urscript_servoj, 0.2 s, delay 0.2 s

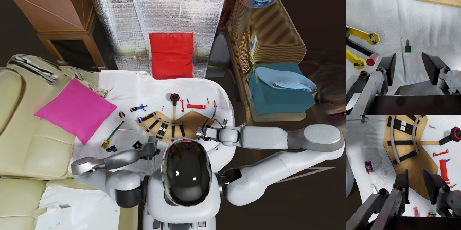R joints 82 33 -136 140 66 -24 5, 361 -130 337, 44 38 -82, 90 -23 37, 25. L joints 29 -36 48 -120 -106 27 -67, 316 163 93, 26 -5 -96, -16 -99 0, 44. Camera -80 34 1396, 47 -1 -88, -2 -100 -1
servoj([1.4373, 0.5818, -2.3663, 2.4377, 1.1461, -0.4171, 0.0892]) # right
rq_move(190) # right
servoj([0.5002, -0.6291, 0.8414, -2.1005, -1.8460, 0.4646, -1.1634]) # left
rq_move(142) # left

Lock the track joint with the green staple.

rq_move(188) # right
servoj([0.4997, -0.6318, 0.8447, -2.1002, -1.8488, 0.4632, -1.1599]) # left
rq_move(141) # left
